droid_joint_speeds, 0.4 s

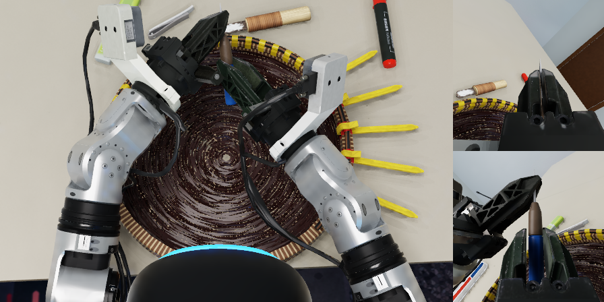R joints -29 -12 17 6 55 13 9, 386 4 134, 77 63 9, 55 -59 -60, 16. L joints -41 9 0 12 -57 33 -6, 429 16 166, 81 -58 2, -44 -59 68, 2. Camera -2 0 864, 36 1 -93, 1 -100 -1

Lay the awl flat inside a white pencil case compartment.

[0.00, 0.00, 0.00, -0.01, 0.00, 0.00, -0.01, 0.62, 0.00, 0.00, 0.00, -0.01, 0.00, 0.01, 0.01, 1.00]
